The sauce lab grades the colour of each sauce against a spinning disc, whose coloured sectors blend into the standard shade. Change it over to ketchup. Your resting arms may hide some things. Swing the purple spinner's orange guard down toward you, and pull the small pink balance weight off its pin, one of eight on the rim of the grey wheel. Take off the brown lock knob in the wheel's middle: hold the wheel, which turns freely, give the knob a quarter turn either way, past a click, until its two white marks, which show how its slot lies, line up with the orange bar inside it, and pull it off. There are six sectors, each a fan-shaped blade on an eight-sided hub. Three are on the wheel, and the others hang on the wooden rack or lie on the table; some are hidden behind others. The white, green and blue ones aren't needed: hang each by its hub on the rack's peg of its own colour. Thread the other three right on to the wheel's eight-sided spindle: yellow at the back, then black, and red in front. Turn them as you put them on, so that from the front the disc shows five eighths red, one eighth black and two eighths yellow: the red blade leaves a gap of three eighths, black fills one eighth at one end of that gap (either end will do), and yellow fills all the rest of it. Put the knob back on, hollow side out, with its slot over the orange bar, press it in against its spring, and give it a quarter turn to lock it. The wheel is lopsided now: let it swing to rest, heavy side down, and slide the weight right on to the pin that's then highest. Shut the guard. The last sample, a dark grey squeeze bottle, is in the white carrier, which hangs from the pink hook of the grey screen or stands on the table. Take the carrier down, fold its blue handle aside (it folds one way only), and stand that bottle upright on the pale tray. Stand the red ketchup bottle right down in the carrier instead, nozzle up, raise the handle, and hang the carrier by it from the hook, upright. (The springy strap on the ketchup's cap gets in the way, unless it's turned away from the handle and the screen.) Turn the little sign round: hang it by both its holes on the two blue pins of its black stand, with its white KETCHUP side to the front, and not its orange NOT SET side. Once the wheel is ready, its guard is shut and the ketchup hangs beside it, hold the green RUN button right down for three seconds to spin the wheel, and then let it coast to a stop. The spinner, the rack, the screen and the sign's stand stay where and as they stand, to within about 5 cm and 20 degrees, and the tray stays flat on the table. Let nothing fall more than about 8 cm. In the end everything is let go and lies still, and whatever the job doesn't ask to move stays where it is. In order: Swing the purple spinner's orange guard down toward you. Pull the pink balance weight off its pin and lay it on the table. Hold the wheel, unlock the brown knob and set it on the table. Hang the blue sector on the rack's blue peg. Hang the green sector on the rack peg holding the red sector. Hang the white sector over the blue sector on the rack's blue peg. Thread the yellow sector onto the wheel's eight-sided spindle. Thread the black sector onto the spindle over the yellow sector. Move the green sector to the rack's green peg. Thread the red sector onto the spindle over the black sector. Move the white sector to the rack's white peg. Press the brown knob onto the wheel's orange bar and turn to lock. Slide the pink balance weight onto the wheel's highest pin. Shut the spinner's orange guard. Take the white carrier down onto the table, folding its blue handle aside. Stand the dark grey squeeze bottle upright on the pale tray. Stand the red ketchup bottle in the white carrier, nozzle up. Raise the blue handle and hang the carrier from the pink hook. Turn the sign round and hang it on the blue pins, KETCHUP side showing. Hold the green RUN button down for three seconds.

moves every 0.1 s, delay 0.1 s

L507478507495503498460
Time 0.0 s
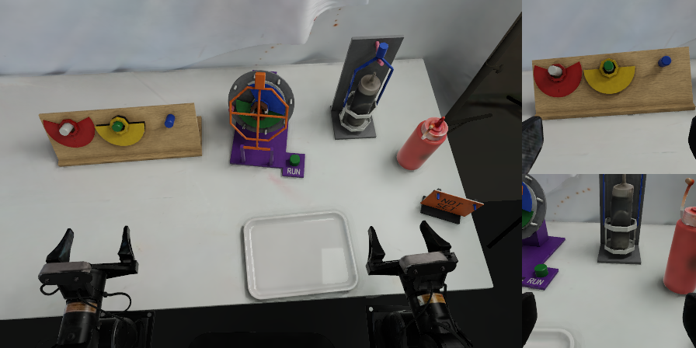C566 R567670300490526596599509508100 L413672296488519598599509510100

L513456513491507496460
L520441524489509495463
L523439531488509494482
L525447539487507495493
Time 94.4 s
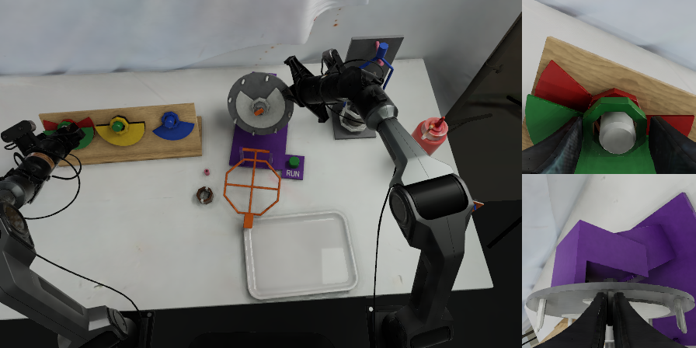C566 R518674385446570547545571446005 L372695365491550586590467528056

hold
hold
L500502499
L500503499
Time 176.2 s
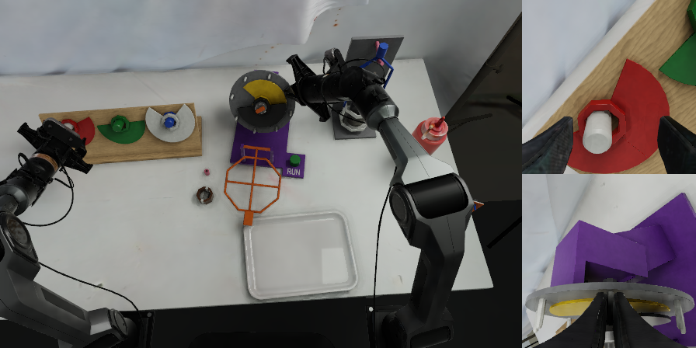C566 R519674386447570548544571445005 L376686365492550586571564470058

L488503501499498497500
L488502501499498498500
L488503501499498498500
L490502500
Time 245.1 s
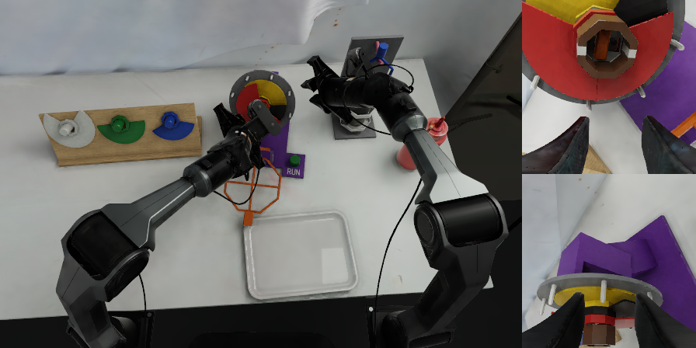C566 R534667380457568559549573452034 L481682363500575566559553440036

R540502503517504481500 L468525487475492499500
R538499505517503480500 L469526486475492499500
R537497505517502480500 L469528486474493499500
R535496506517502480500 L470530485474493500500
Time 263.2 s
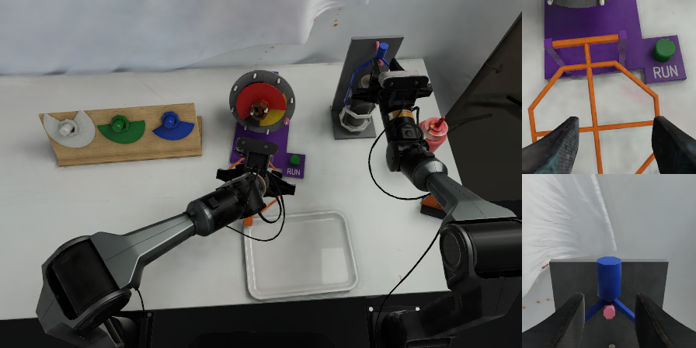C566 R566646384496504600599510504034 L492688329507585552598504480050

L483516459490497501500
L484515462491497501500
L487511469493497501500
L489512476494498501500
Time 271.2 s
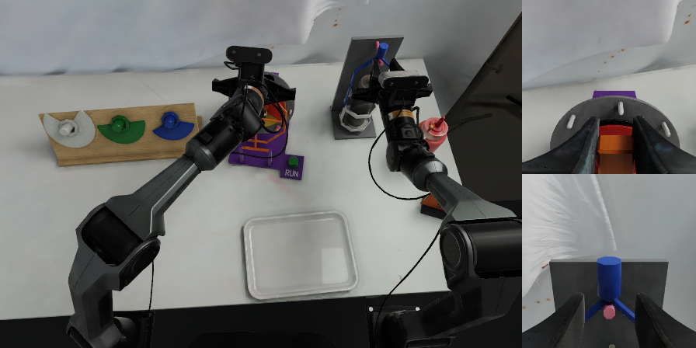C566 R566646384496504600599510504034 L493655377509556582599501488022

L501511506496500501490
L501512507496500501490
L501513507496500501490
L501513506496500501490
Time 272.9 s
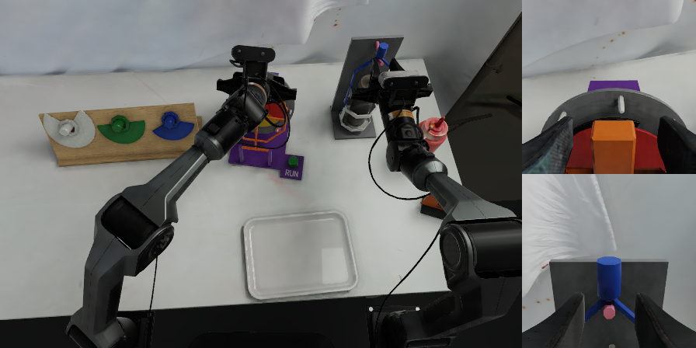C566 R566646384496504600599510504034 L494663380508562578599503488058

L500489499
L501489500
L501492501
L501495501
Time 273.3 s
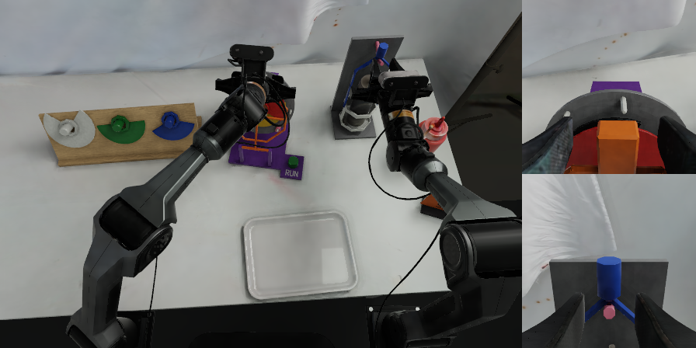C566 R566646384496504600599510504034 L493661380508562578599502489058

L501497501
L501498501
hold
hold
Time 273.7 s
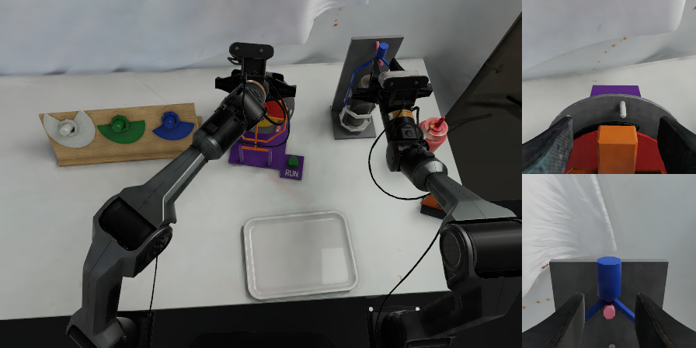C566 R566646384496504600599510504034 L494660380508561579599501489058

hold
hold
L499494490
L498486479500501500500
L497483475
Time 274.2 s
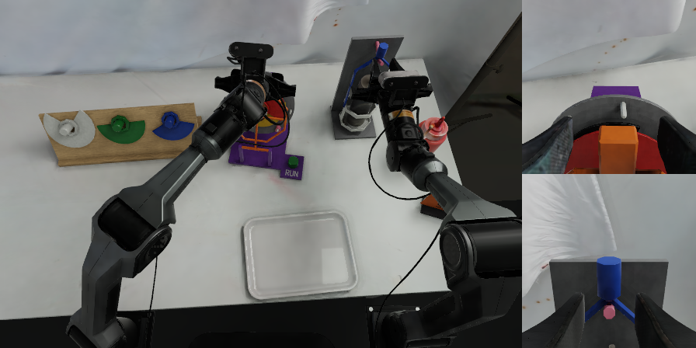C566 R566646384496504600599510504034 L493658379508561579599502489058

L498484475
L499492483
L499500491
L500505495
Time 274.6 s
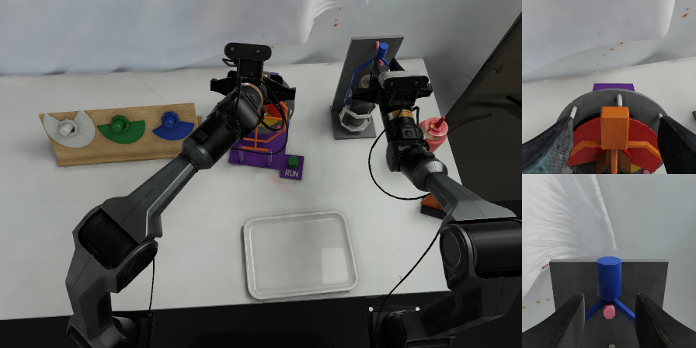C566 R566646384496504600599510504034 L493652373509560580599501488058

L500506497
L500505497
L500505497
L500504498
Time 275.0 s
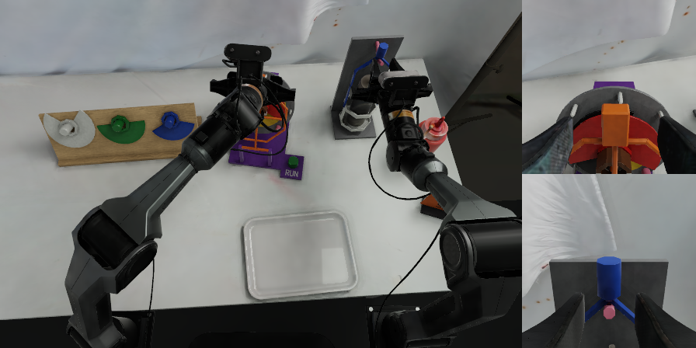C566 R566646384496504600599510504034 L492653373509560579599501488058

L500502499
hold
hold
L500503497505502499460
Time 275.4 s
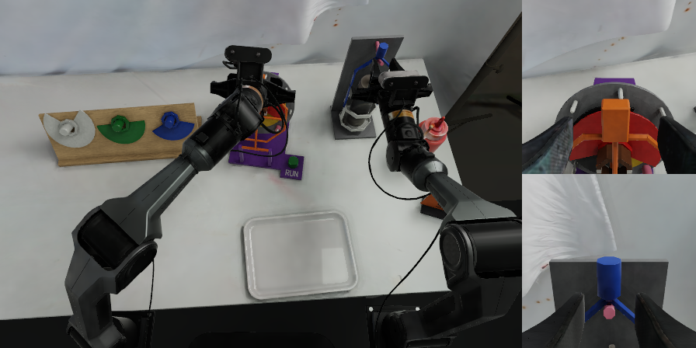C566 R566646384496504600599510504034 L492654372509561579599501488058

L500505494509503498460
L502503496508503498460
L504499499505503498475
L504496501503502498490
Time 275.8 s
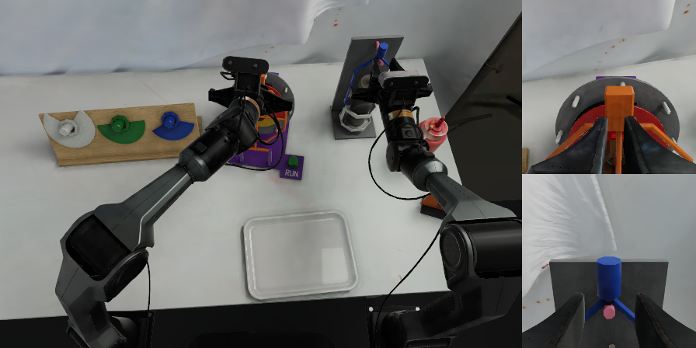C566 R566646384496504600599510504034 L492656371510556582599502487000

L503496501
L502501507500501500500
L502504513499500500500
L502507517497500500500
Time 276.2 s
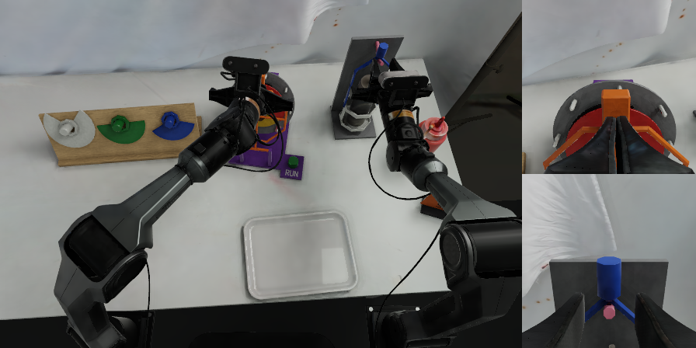C566 R566646384496504600599510504034 L493655372512555583599501485000

L501511518496499501500
L500513519495499501500
L500513518495499501500
L499511513496500501500
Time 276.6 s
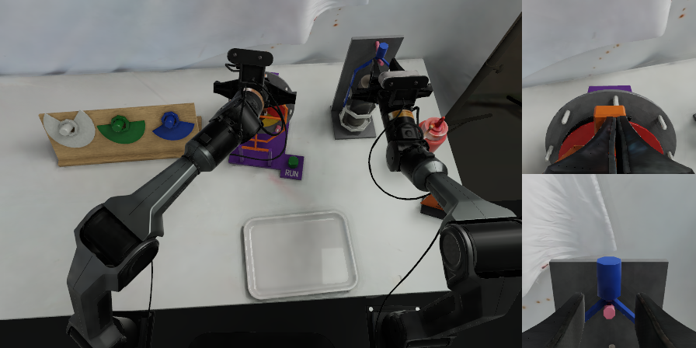C566 R566646384496504600599510504034 L494657377512557581599501485000

L498510509
L495501493498500501540
L493492479499500501540
L494493481499499500536
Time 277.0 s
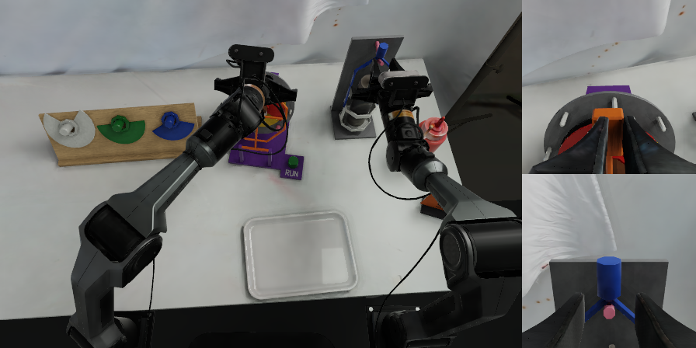C566 R566646384496504600599510504034 L493657375511560580599502485029

L497492489500499500517
L499496497500500500505
L498501499
L498502500
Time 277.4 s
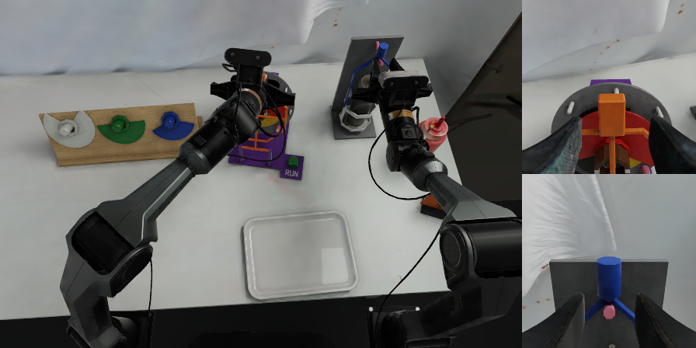C566 R566646384496504600599510504034 L493654372511559580599502485045

L498502500
L498501500
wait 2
R499495504 L495493492
R499490508 L490485483
R499491514 L486479477
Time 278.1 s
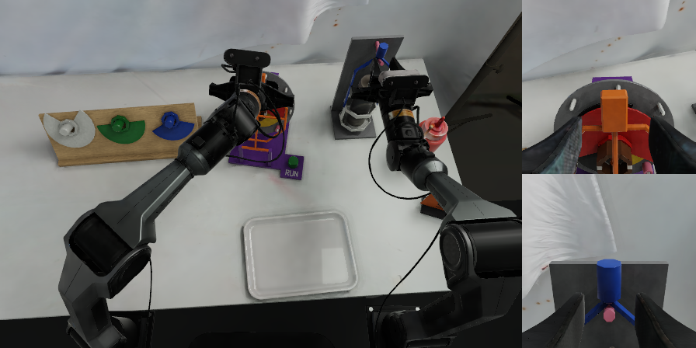C566 R566643385495503600599510504034 L490652369511560580599502485045

R499497518 L484476475
R499503516 L491485482
R500505513 L497493490
R500504508 L502500496
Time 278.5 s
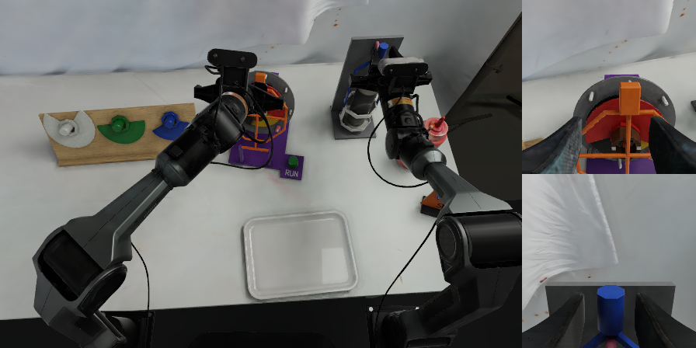C566 R565643390495503600599510504034 L487646364511559580599501486045

R500503506 L502503498
R500502503 L502502499
R500503502 L502502499
R501503501499500500474 L503500499
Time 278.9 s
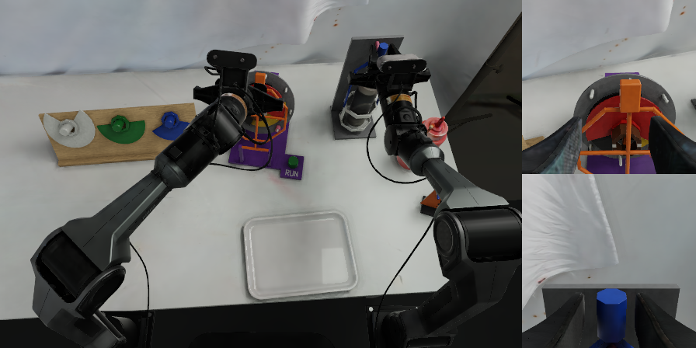C566 R565643391495503600599510504028 L487646364511559580599502485045

R500502500499500500474 L502500500
R501502500499500500486
R500502500499500500491
R500502500499500500491
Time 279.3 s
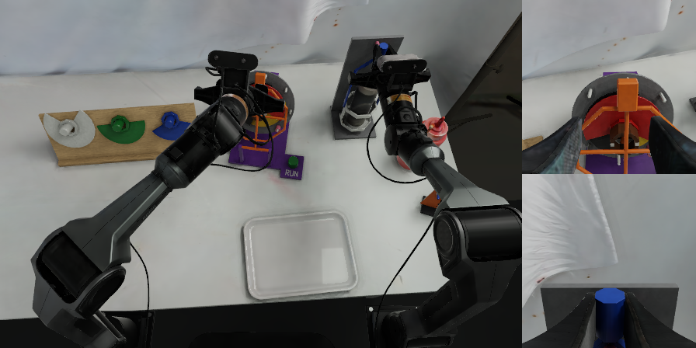C566 R565643391495503600599510504018 L487646363511559580599502485045

R500502500499500500491
R500493500
R500484499
R500479499
R500474498
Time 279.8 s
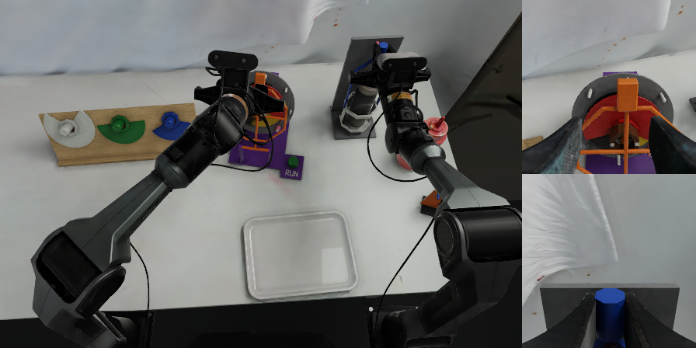C566 R565643392495508600599510504018 L487646363511559580599502485045

R500473496
R500472493505500500490
R500469488506500500490
R500466484507500500490
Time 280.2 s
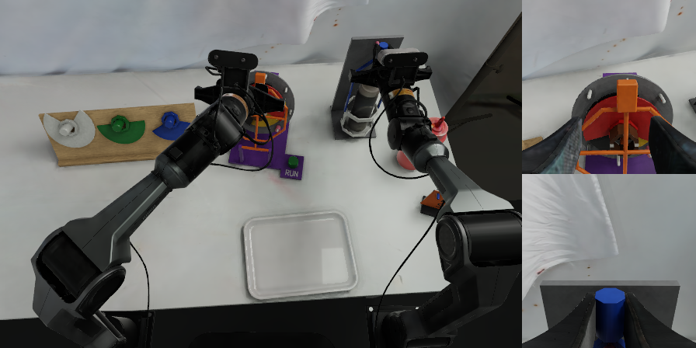C566 R565643391495512599599510504018 L487646363511559580599501485045

R499465479508500500490
R498466476509500500490
R498468474509500500490
R498472475508500500490
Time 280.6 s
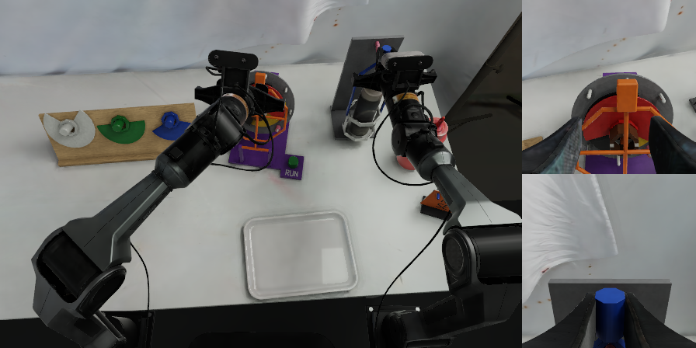C566 R566640385495512599599510504018 L487646363511559580599502485045

R498473479508500500490
R498471482509500500490
R499467484511500500490
R498466486511500500490
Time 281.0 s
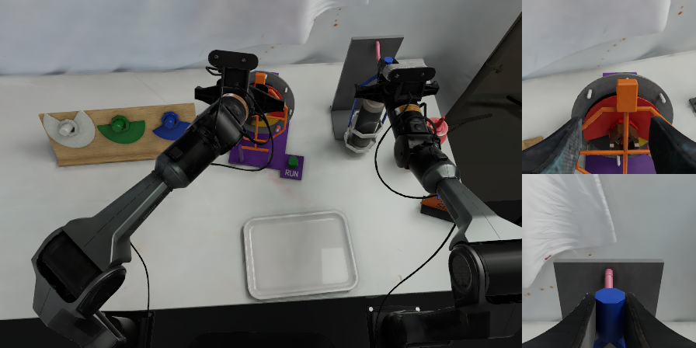C566 R566643380495515599599510503018 L487646363511559580599502485045

R498466487512500500490
R498465487512500500490
R498465487512500500490
R499465489512500500490
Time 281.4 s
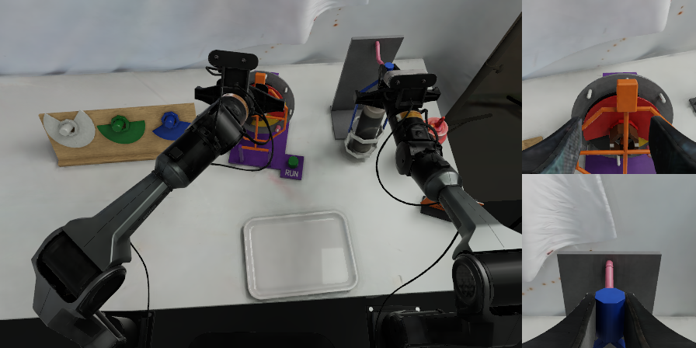C566 R566643377495516599599509503018 L487646363511559580599502485045

R499464492512500500490
R499464494512500500490
R498464496512500501490
R498465496512500501490
